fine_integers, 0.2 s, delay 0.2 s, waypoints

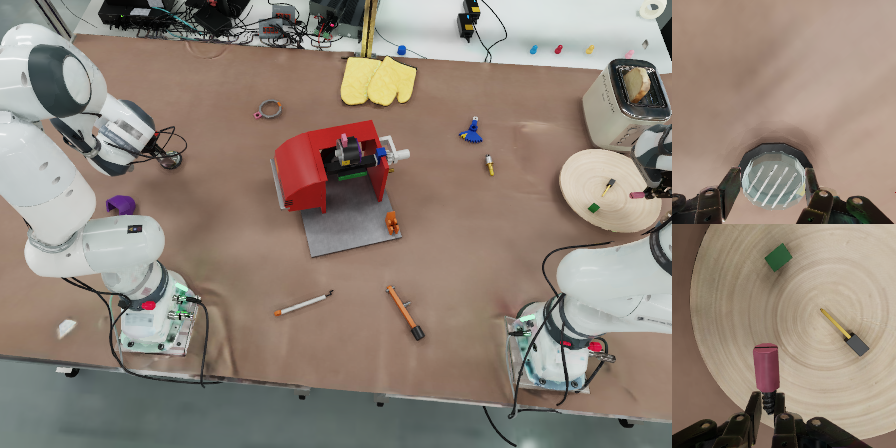R 392 -832 111, -5 -21 -98, 98 19 -9, 12. L 432 618 35, 21 -16 -97, 64 77 1, 54. Camera -283 28 1110, 44 3 -90, 9 -100 1
39206,-83230,11122,19189,23525,-2976,1205,43239,61765,3506,9857,27136,-1124,5448

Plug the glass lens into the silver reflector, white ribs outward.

39258,-83241,11059,19205,23445,-3121,23,43929,61834,2978,9797,27247,-1243,1474
